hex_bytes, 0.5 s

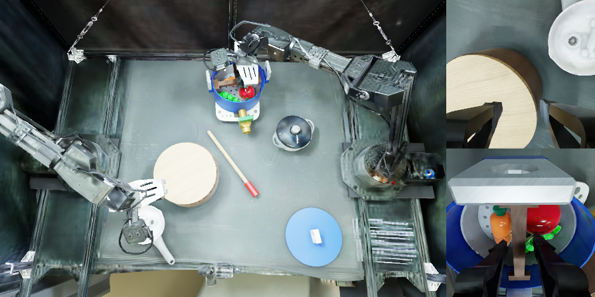R 51 826 483, -24 97 -6, 18 -2 -98, 31. L -189 773 104, 27 96 7, -93 27 -23, 38. Camera 924, 0 96 29, 100 0 0

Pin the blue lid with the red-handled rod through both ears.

77D80A62A8008008007D680080080080080080063E
